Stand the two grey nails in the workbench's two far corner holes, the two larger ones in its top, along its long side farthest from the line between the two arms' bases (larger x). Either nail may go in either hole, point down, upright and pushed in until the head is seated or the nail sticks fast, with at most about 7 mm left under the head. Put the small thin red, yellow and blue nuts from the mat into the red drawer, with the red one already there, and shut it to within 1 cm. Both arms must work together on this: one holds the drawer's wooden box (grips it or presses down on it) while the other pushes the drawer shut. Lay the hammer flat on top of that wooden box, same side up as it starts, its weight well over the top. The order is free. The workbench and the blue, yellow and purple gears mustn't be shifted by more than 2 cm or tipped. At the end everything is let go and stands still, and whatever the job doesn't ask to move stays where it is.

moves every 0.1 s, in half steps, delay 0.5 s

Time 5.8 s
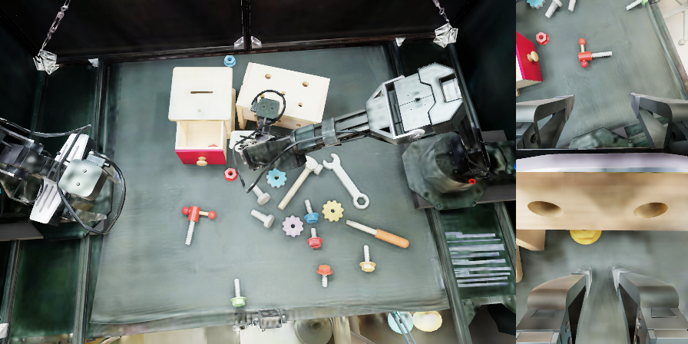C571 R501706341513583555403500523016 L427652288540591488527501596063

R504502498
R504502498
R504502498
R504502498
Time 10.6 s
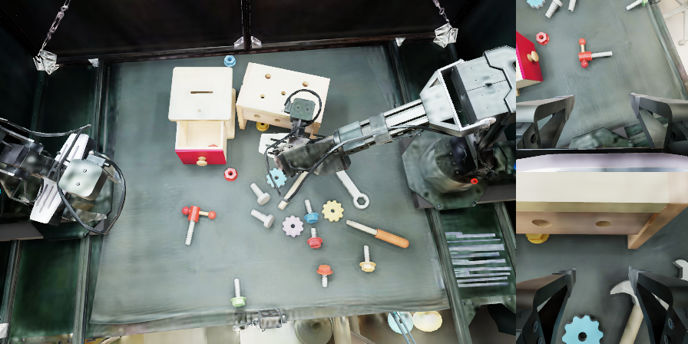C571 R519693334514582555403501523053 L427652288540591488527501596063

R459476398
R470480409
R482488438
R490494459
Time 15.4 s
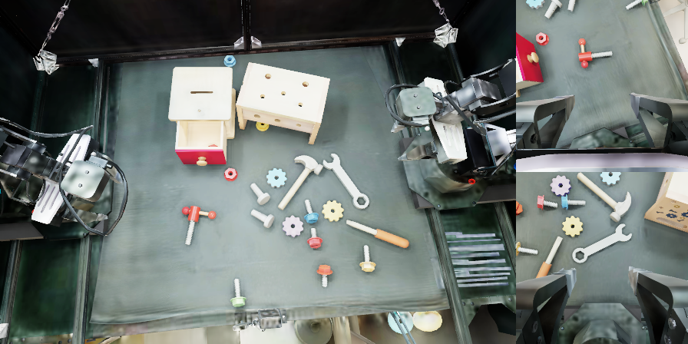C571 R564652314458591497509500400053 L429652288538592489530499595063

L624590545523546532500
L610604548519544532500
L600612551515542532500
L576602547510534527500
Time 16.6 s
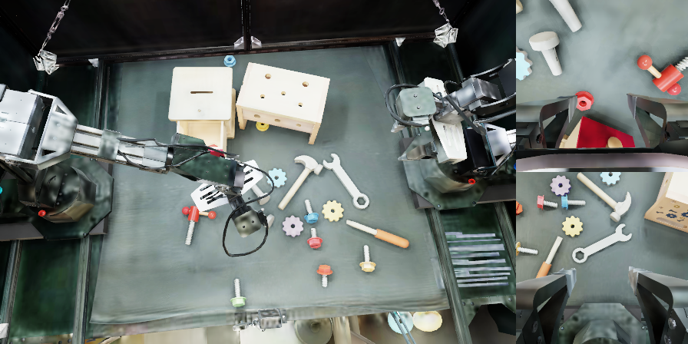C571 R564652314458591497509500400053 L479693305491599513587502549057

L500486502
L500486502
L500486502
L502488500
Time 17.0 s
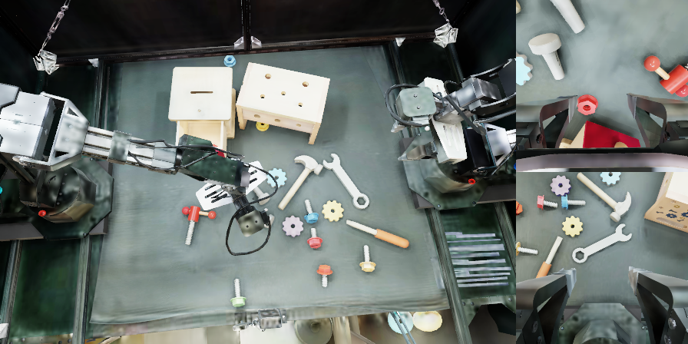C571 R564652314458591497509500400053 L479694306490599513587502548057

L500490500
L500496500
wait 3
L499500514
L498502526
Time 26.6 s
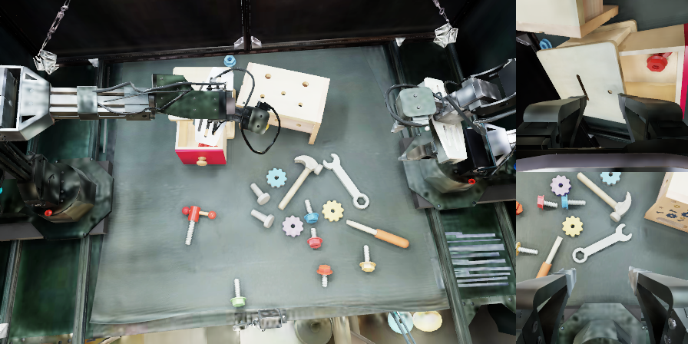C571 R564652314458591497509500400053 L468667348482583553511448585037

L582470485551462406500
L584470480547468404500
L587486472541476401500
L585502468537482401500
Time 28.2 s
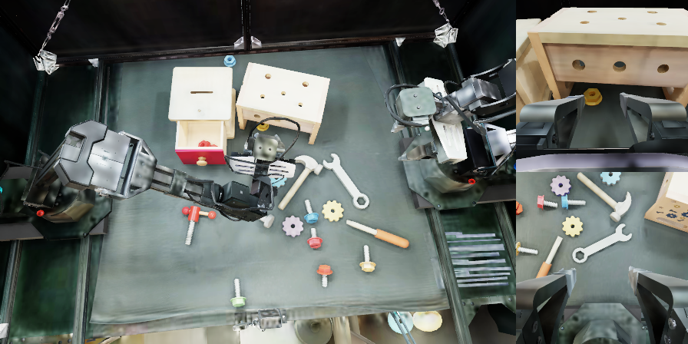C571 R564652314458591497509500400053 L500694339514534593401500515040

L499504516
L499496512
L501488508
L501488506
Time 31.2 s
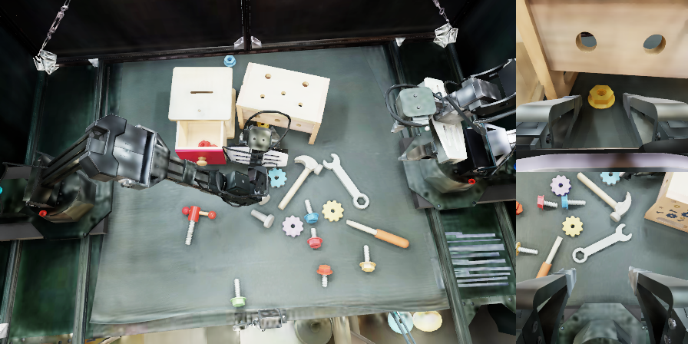C571 R564652314458591497509500400053 L498703352514531594401501514047

L504510504
L506510499500500500494
L504510496500500500494
L502512496500500502488
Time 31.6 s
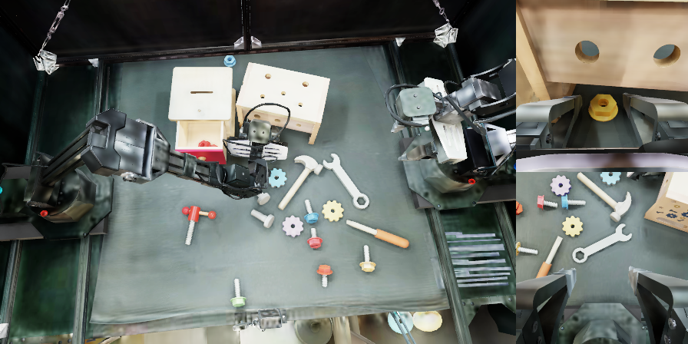C571 R564652314458591497509500400053 L498703356514531594401501514047

L502512496500500502488
L500510496500500502488
L500506498500500502488
L500504498500500502488
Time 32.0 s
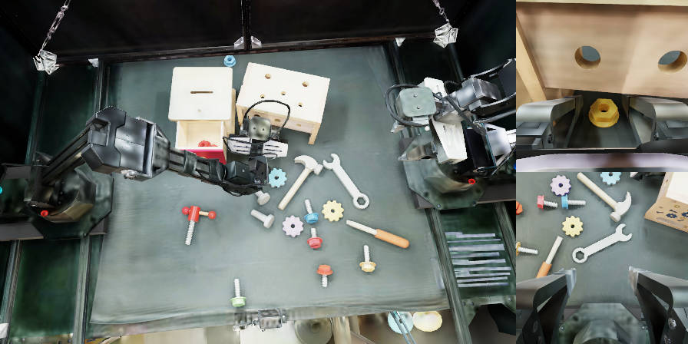C571 R564652314458591497509500400053 L498702357514531594401502514042

L500502498500502500488
L500502498500502500488
L500502498500502500494
L500502498500500500494
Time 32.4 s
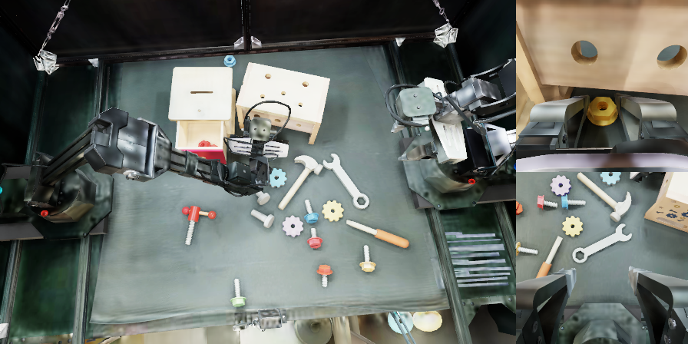C571 R564652314458591497509500400053 L498704357513531594401501514024

L498502498500500500494
L498502500500500500504
hold
hold
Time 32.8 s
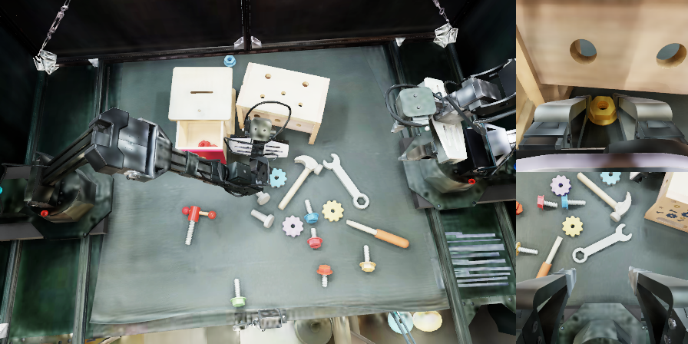C571 R564652314458591497509500400053 L498704357514531594401501514024

L499498488
L498496478
L499492466
L502488456
L505480446
L510472439
L512454439
L517440441
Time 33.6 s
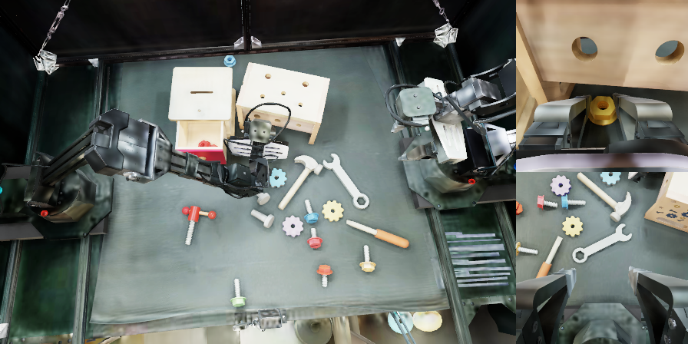C571 R564652314458591497509500400053 L498704355513531594401501513024

L519416449499500494500
L518402457496498496500
L513380467492498495500
L507368470486498495500
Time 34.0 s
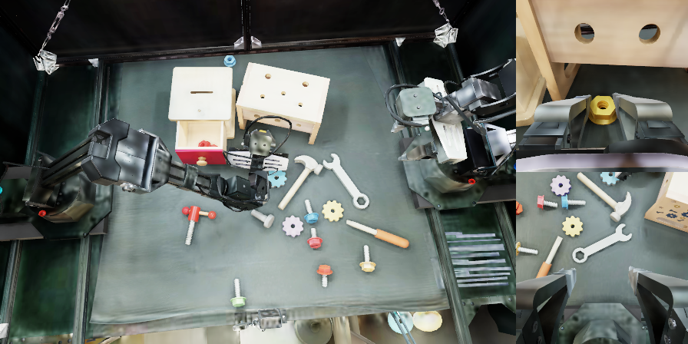C571 R564652314458591497509500400053 L498703345513531594401498514024

L499356484487496493500
L494352495486496495500
L462376521474486504500
L430400544459476510500
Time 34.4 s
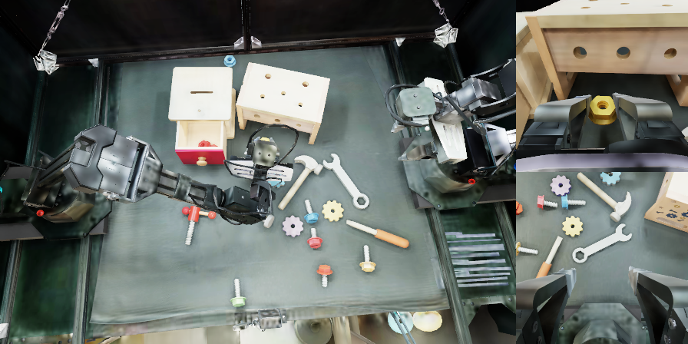C571 R564652314458591497509500400053 L500691337513533594401496515024

L388442556434470516500
L362474556414466516500
L359496521399472509500
L364508490392476500500
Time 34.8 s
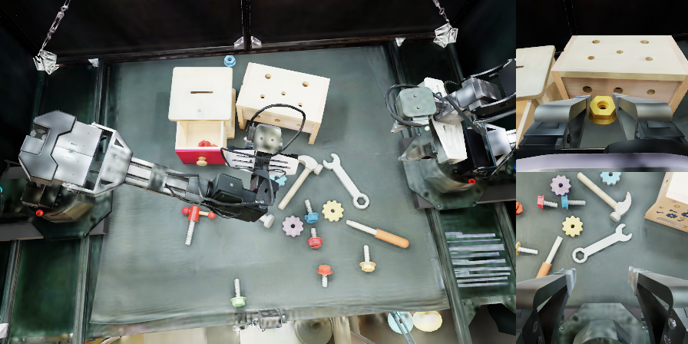C571 R564652314458591497509500400053 L497670334510542590401494513024

L399508459399486483500
L429506445406490471500
L462528452432494470500
L483554466456494476500
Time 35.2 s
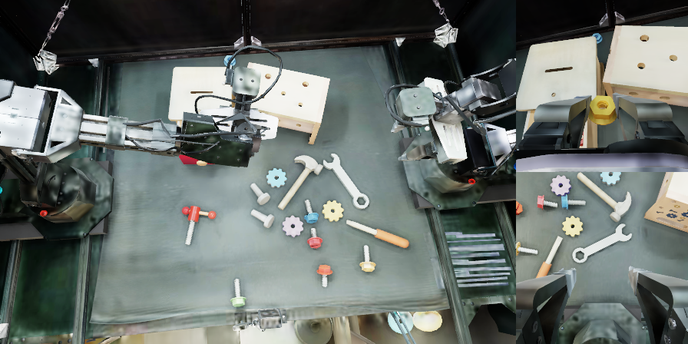C571 R564652314458591497509500400053 L479665341490573567401484502024

L498574482479496484500
L503582492493498491500
L504584500
L506586505
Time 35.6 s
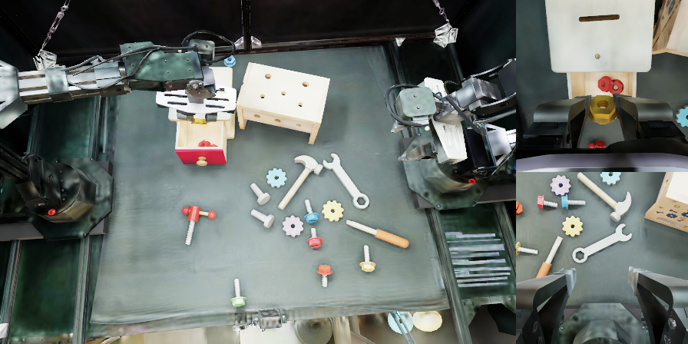C571 R564652314458591497509500400053 L460668335493599508400493501024

L504576504
L504566504
L502552504
L501542506
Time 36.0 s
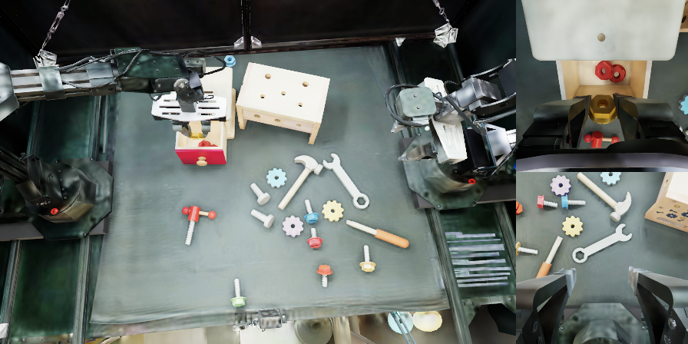C571 R564652314458591497509500400053 L459681332499600500400499501024

L501524506
L503514506
L501508506498498500514
L501506506498498500510
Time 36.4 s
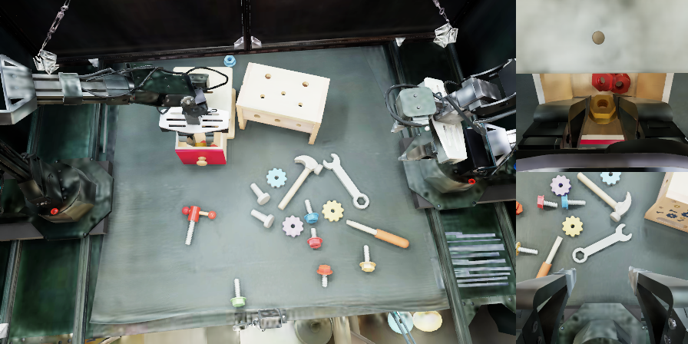C571 R564652314458591497509500400053 L459693331499600500400499501024

L501504506498498498506
L502504504
L502502504
hold
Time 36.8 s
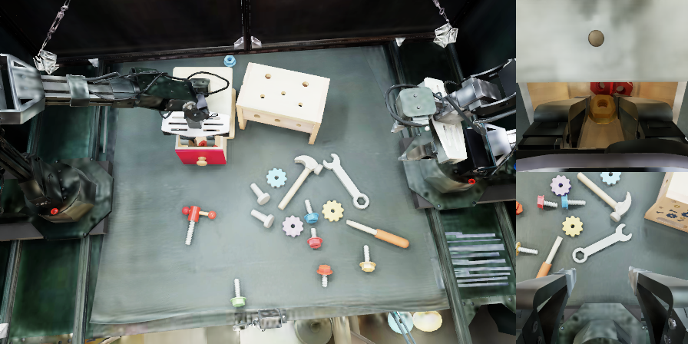C571 R564652314458591497509500400053 L459695331499600500400499501028

hold
hold
hold
hold
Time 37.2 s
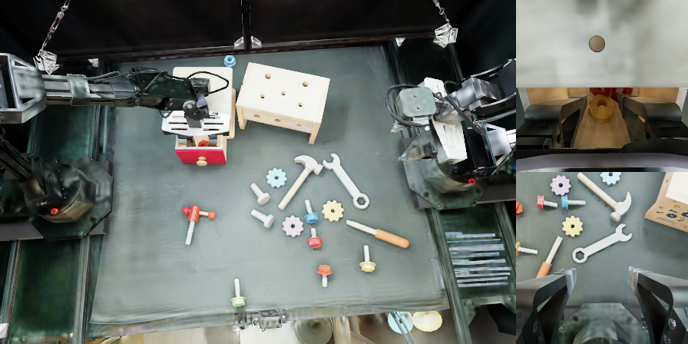C571 R564652314458591497509500400053 L459696332500600499400500501034

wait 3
L500482500
L500466500
L502424500
L508384503
L508362505
L506356505502500498500
L515380537510494499500
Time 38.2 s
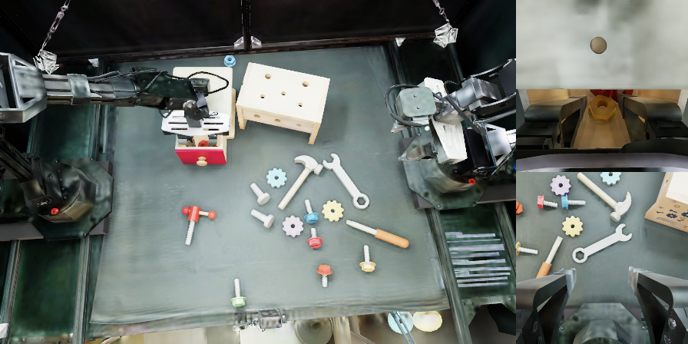C571 R564652314458591497509500400053 L458695332499600498400499501034

L524406572516488497500
L527444619524478498506
L527476649528472503506
L521498665532472505508
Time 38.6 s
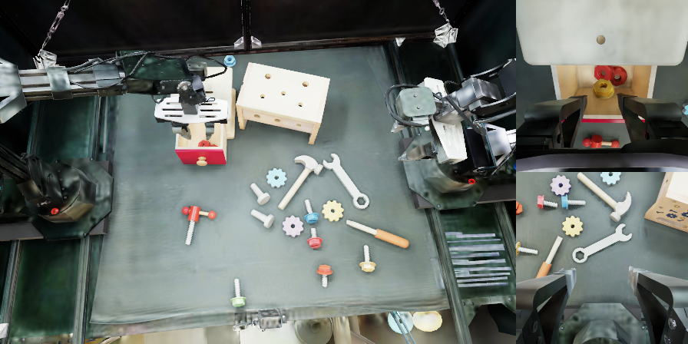C571 R564652314458591497509500400053 L459676332498600498400498500034

L515510670532472505505
L505520669532474505507
L497524668532474505505
L487534664532476505508
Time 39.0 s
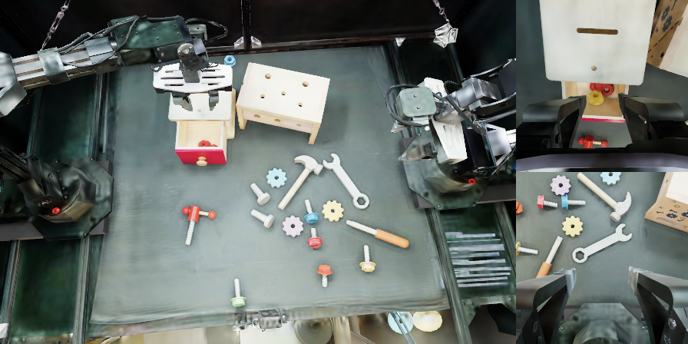C571 R564652314458591497509500400053 L463665346498600508400499493038

L482544657532478505506
L483554625526482504500
L485558595520488502500
L493546554512494501500
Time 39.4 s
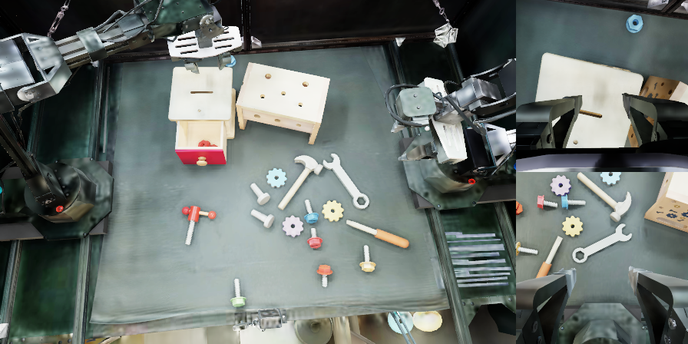C571 R564652314458591497509500400053 L465670378490596526403497474048

L501528528510498499500
L503508512506500499500
L503498506
L500494502
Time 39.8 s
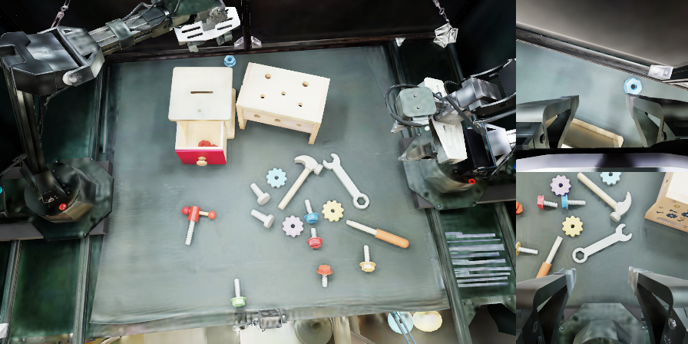C571 R564652314458591497509500400053 L461683400483592537407498462053

L502490502
L502490502
L502488502
L502488502
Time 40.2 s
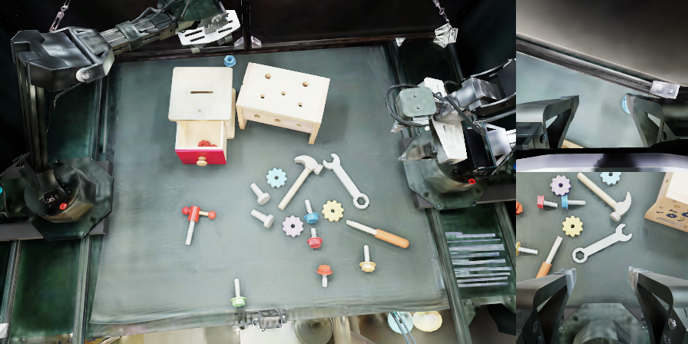C571 R564652314458591497509500400053 L461687403483591539408499462053

L502490500
L502492500
L502492500
L502492500
L502494500
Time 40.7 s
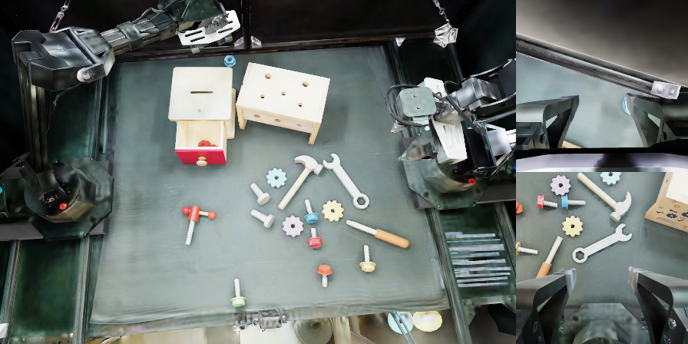C571 R564652314458591497509500400053 L461687404483590539408499462053

L502494500
L502494500
L502494500
L502494500
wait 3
L510504503
L522508504
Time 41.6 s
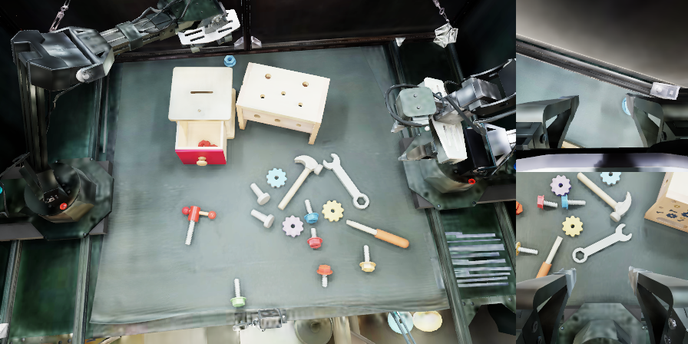C571 R564652314458591497509500400053 L461687404483590540408499462053

L532520505
L540536504
L542546502
L542548502
L536548499
L530548499
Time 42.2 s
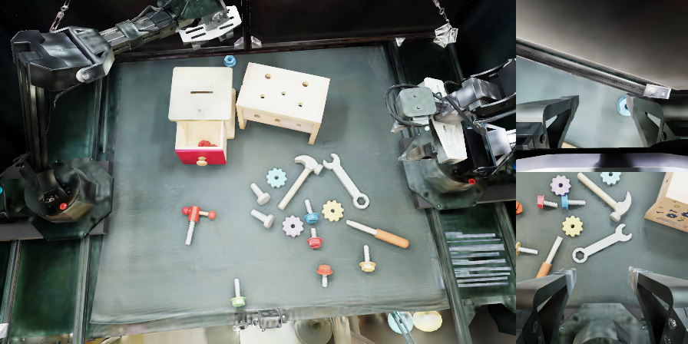C571 R564652314458591497509500400053 L464685405484590541408502461053

L522550498
L516552497
L510554497
L504556498
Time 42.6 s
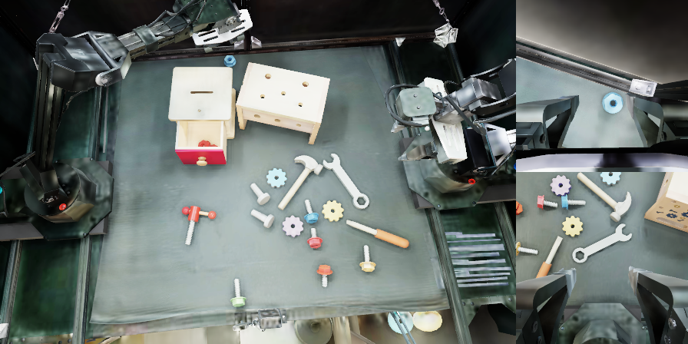C571 R564652314458591497509500400053 L471690406484590541408501461053

L502558498
L498560496
L497560494
L495556493
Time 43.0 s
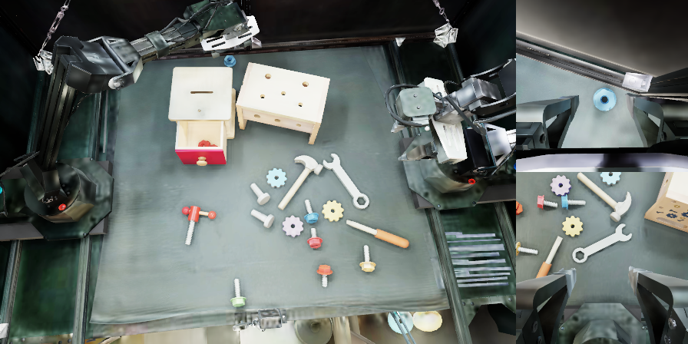C571 R564652314458591497509500400053 L473695406484590540408501461053

L495544493
L493536493
L493532491498500504494
L493530493498500504494
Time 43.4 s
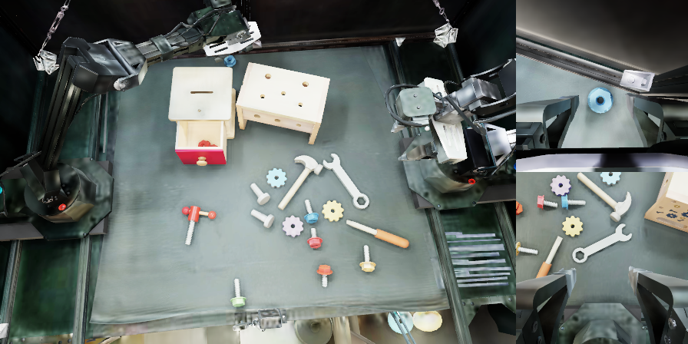C571 R564652314458591497509500400053 L474701406485590541408502461053

L495526493496500504488
L495524491496500504488
L495520493498500504488
L496514496498500502488
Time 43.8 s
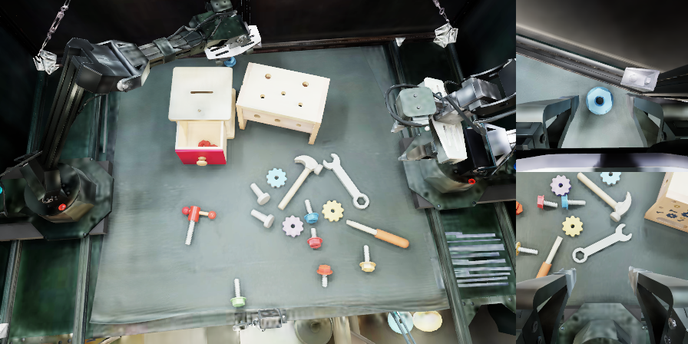C571 R564652314458591497509500400053 L474703407485590541408502461052

L498508496498500502488
L500504498500500500488
L500504498500500500488
L500504498498500500488
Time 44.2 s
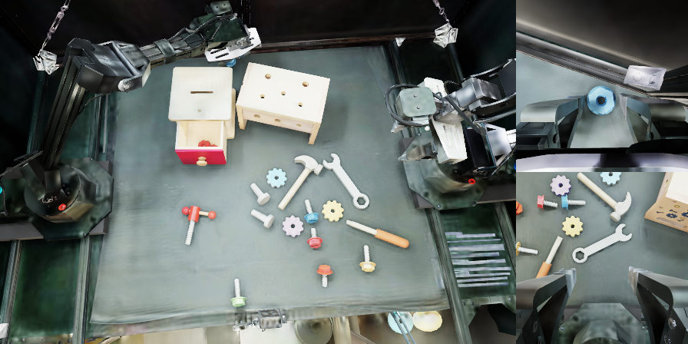C571 R564652314458591497509500400053 L474705406484590541408501461035

L498504498498500500488
L498504498498500500494
L498504500500500502494
L500504498500500502494
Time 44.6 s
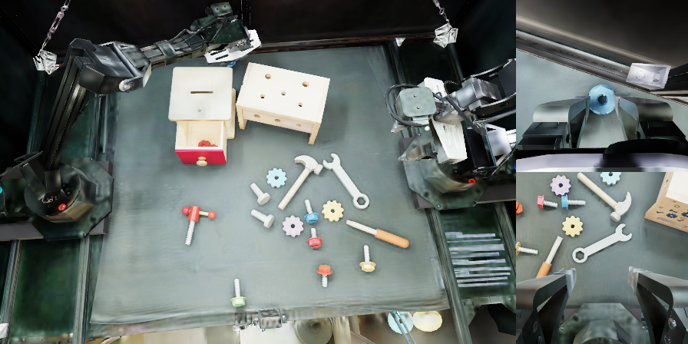C571 R564652314458591497509500400053 L474706406484590541408501461024

L500502500500500500504
hold
hold
hold
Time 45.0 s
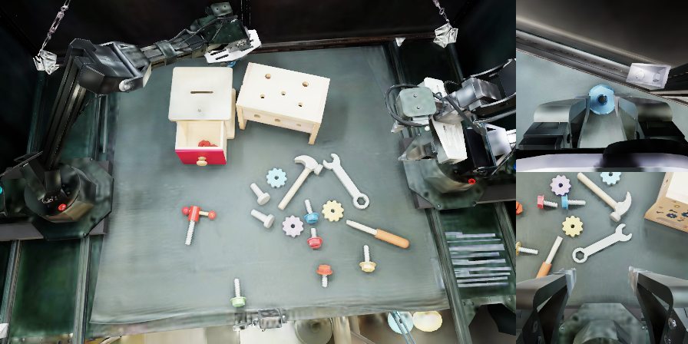C571 R564652314458591497509500400053 L474706406484590541408501461024

hold
L498486500
L498470500
L492440495
L487414491
L481380488
L475364486507500495500
L488348475503504492500
L501340462499508494500
L511356421491516491500
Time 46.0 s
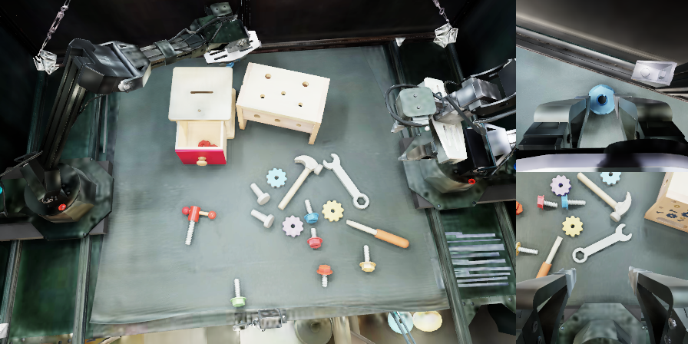C571 R564652314458591497509500400053 L472703404481591538408497461024

L518372385485522487500
L511402356479526486500
L500432343475526488500
L486456342475526490500
